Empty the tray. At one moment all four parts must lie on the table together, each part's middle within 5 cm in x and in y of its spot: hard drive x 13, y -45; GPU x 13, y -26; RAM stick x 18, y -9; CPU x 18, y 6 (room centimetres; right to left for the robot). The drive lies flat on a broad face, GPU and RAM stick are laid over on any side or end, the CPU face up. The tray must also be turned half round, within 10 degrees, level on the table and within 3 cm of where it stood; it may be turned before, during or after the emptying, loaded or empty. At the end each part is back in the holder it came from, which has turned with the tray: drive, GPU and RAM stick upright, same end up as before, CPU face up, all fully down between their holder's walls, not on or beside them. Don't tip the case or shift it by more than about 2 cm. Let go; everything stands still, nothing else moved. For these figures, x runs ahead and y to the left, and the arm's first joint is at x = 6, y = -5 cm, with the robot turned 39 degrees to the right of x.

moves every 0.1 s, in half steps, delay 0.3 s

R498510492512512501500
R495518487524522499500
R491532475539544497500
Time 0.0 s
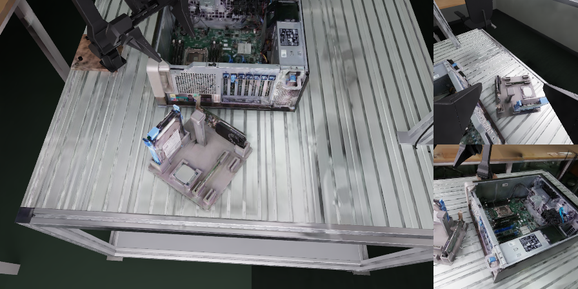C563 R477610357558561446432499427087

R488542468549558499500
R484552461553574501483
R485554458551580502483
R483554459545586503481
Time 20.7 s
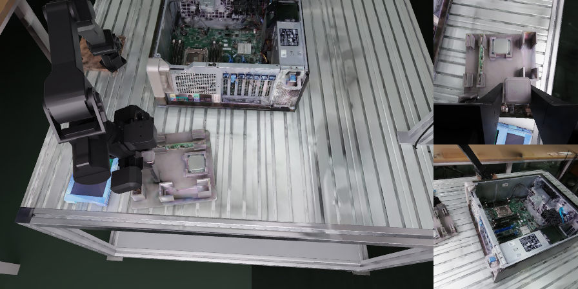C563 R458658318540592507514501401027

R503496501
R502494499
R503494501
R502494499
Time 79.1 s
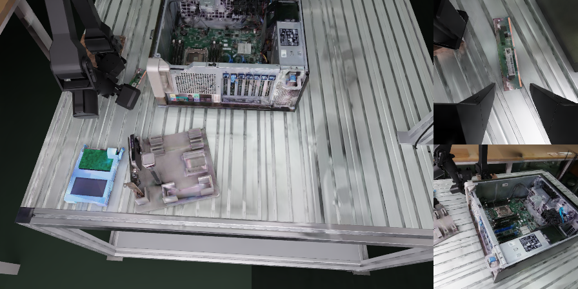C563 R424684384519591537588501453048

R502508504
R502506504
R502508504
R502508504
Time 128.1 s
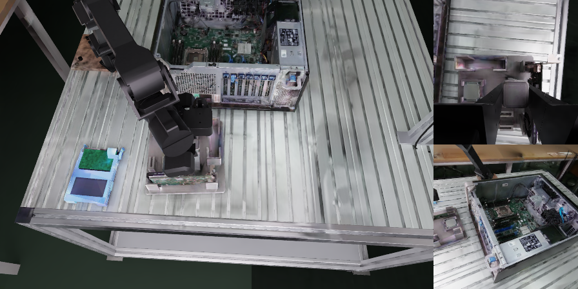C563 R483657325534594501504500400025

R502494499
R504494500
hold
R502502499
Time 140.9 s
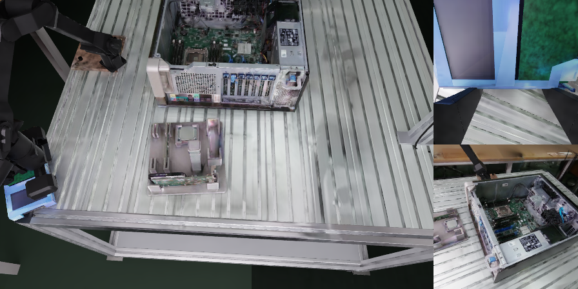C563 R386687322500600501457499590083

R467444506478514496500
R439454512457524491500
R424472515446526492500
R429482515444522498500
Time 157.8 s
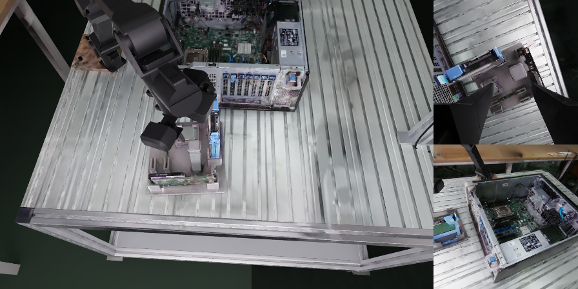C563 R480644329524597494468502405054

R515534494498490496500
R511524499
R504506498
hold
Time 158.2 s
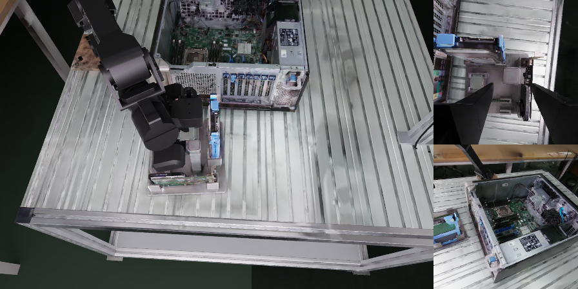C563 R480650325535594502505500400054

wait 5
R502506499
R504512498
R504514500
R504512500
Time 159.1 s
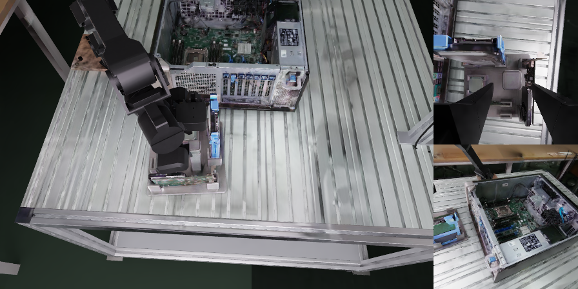C563 R481652325535594502505501400054

R505512502
R505510502
R503508501
R502506499
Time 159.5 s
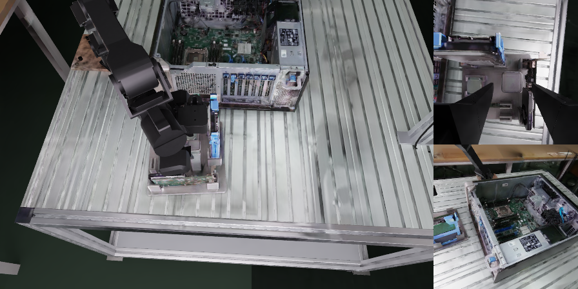C563 R481654325535594502505501400054

R502510499
R504508500
R503510501
R502510499
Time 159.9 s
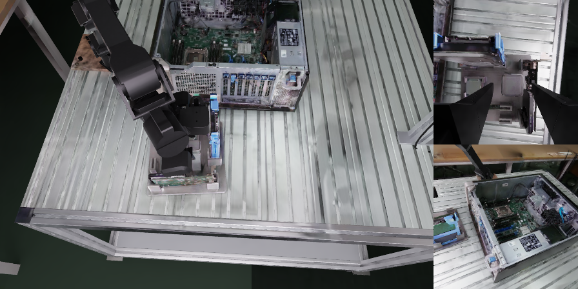C563 R482656325535594502505500400054

R503510501
R503510501
R502510499
R504510500
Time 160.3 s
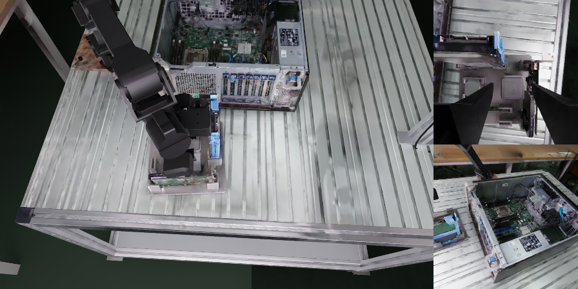C563 R483657325535594502505500400054

R503508501
R503506501
hold
R500498500499500498460
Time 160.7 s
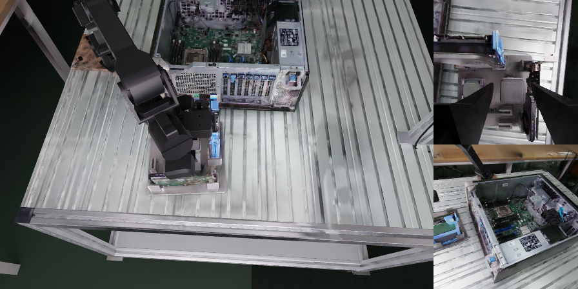C563 R483659325535594502505500400054

R500500500499500498460
R500502500500500500460
R500500500500500500475
R501500497499500498476
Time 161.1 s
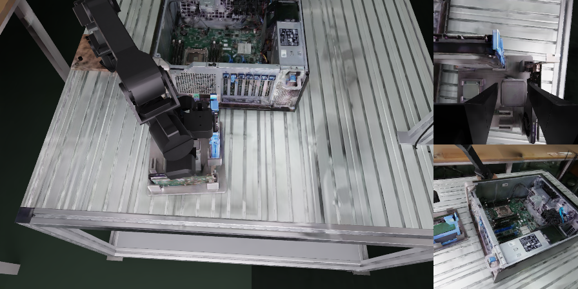C563 R484660325535594502505500400033

R500498500500500500476
hold
hold
hold
hold
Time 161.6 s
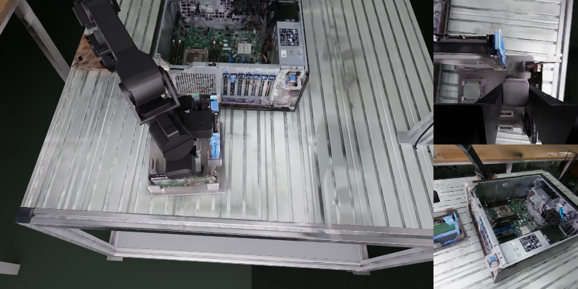C563 R484660325535594502505500400025

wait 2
R501486497499502498490
R502470495498504496490
R500472479498514496490
R502474470498524496490
R503484467499536498490
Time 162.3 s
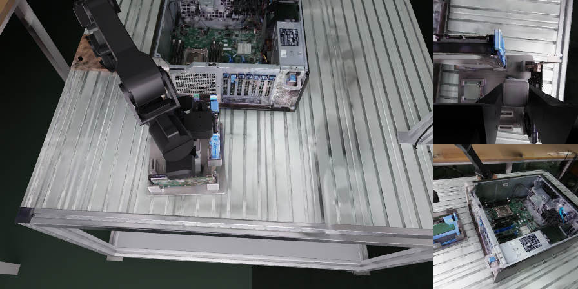C563 R483659325535594502504501400025

R503490467499542498490
R507492474498546496490
R512494485498544496490
R513492495498540496490
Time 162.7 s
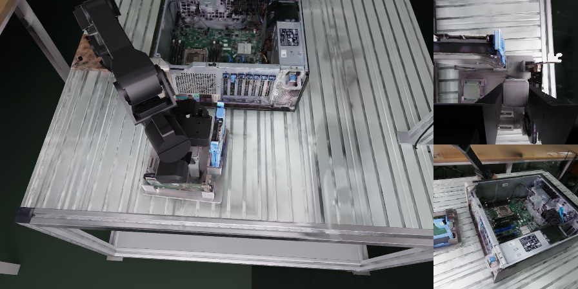C563 R483656319534594495485500401025

R513492502501536497490
R512498505499528498490
R509500504498520496490
R505498504498510496490
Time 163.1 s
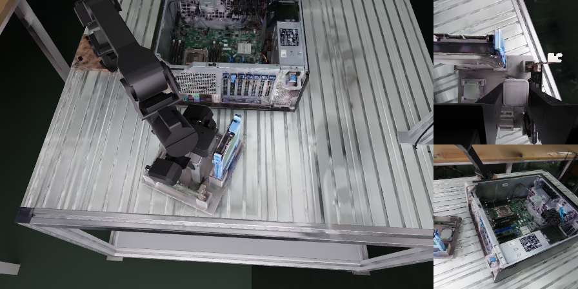C563 R485657317531594485457500410025

R503492501
R502490499
R504490498
R504490498
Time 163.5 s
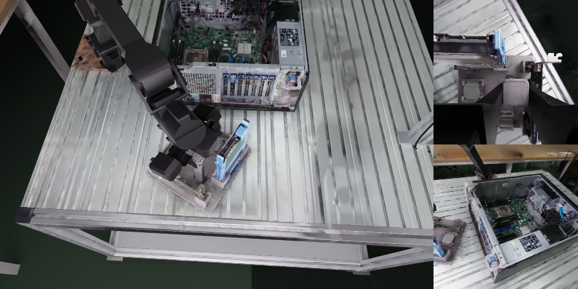C563 R486658318529594481446500416025

R503494501
R502496499
hold
hold
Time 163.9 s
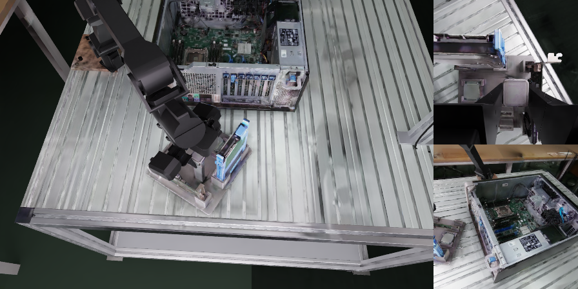C563 R486658318530593480446500416025

R500504500
R500506500
R500508500
R500508500
R500508500
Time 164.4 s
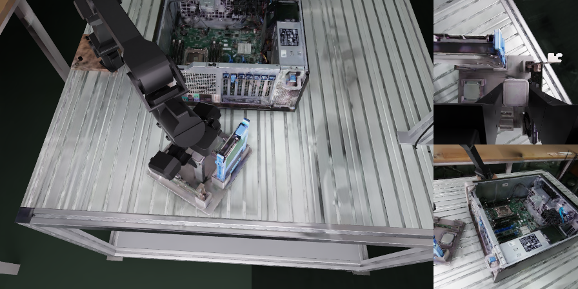C563 R486657318530593480446499416025

R500510500
R499510498
R500508500
R500512500
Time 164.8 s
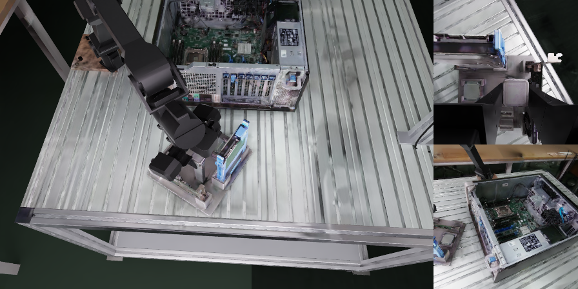C563 R486659318530593480446500416025

R500512500
R497514499
R500514500
R498516501
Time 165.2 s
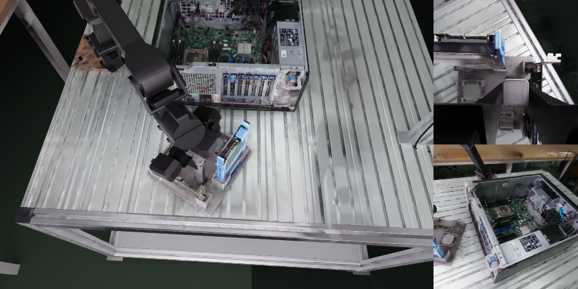C563 R486660318531593480446500416025

R498518501
R498520501
R498522501
R500500500500500500490
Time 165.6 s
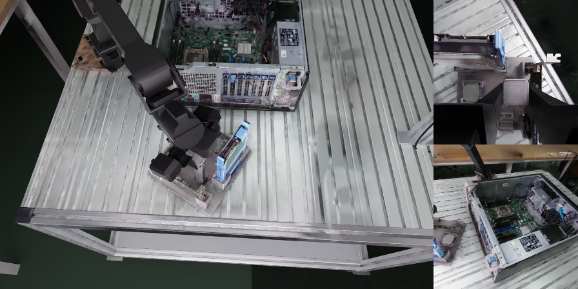C563 R486660318532592479446499416025

R500500500
R500508500
R500506500
R498508501501500502532
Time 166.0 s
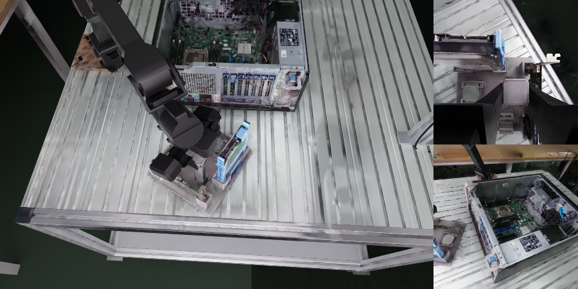C563 R487660317532592478446499416025

R497508499501500502532
R498508501501500502529
R499510503503500501508
R498508501
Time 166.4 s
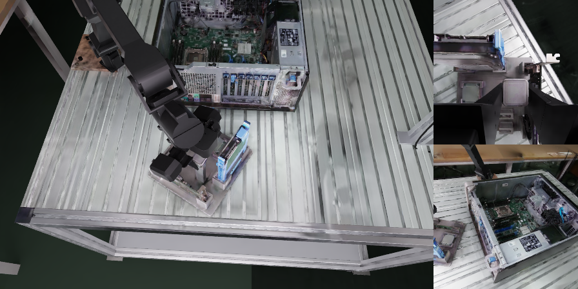C563 R487659317533592478446499416037

R500504500
hold
hold
hold
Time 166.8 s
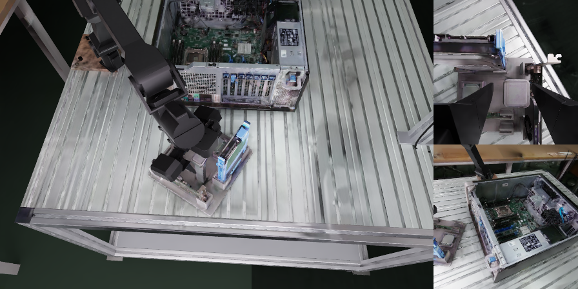C563 R487660317533592478446499416054

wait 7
R492486506
R484470508
R474450511
R470434511499502498500
R459424526497502499500
R452424537495504498500
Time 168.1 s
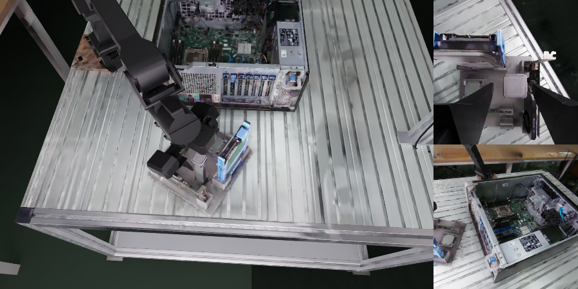C563 R485656319533592479446500416054

R468456530
R486486516500500500500
R493500508
R496500509503498501500
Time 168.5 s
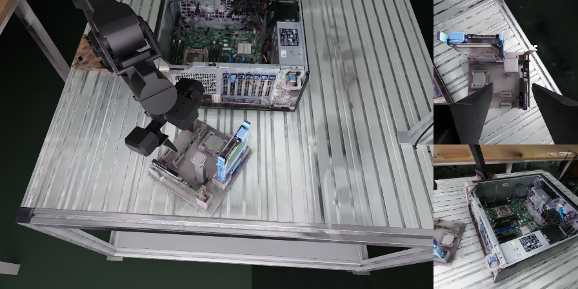C563 R477642324534591476444498417054

R496498509
R495498507
R496498509501500502500
R497498508
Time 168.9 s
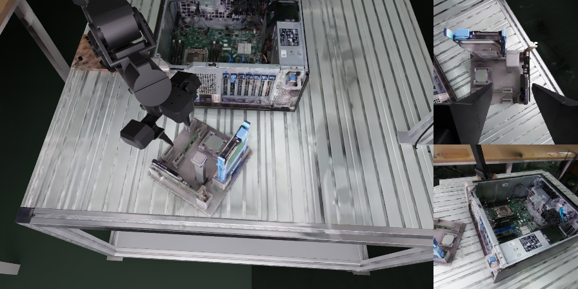C563 R476641326533591477445499417054

R497498508501498502500
R496498509
R496498509
R497498508
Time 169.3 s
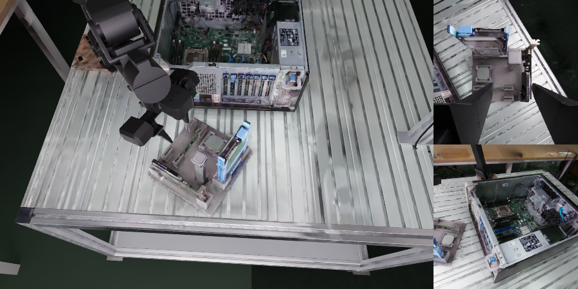C563 R475640327533592478445499416054

R496498502
hold
hold
hold
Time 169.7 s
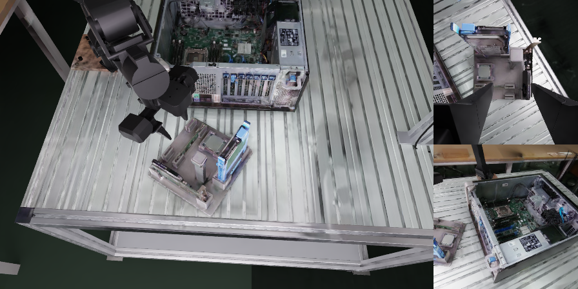C563 R475640329533592478446499416054

hold
hold
hold
hold
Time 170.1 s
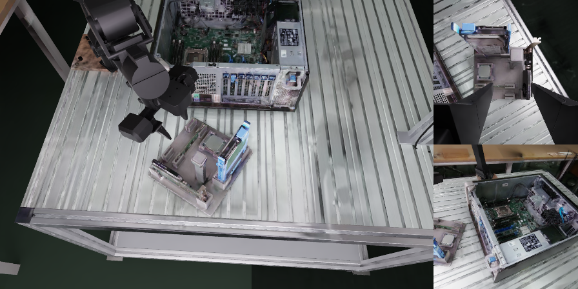C563 R475640329533592478446499416054

hold
hold
hold
hold
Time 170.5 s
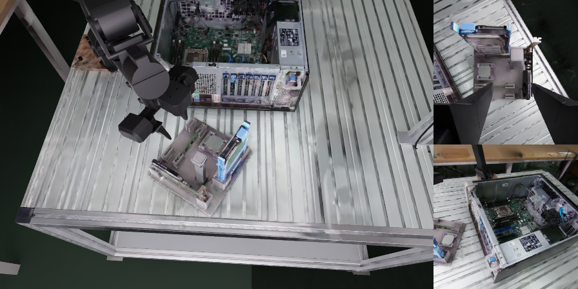C563 R475640329533592478446499416054

hold
hold
hold
hold
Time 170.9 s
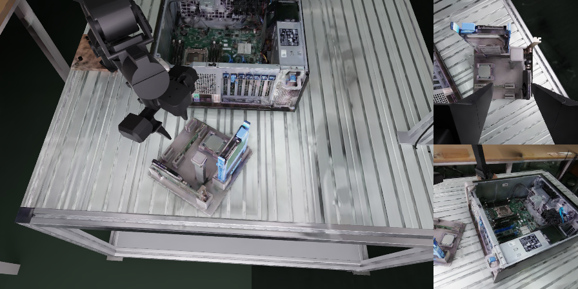C563 R475640329533592478446499416054

done
